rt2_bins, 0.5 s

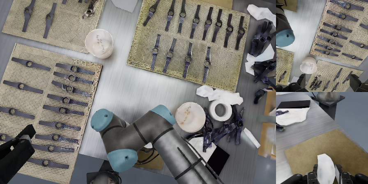R 272 133 46, -34 -59 -73, -87 49 0, 38. L 341 457 431, 48 16 -86, -30 95 1, 88. Camera 443 226 708, 10 -2 -99, 20 -98 4

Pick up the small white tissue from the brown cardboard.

0 215 156 127 153 94 81 255 128 128 128 128 128 128 0
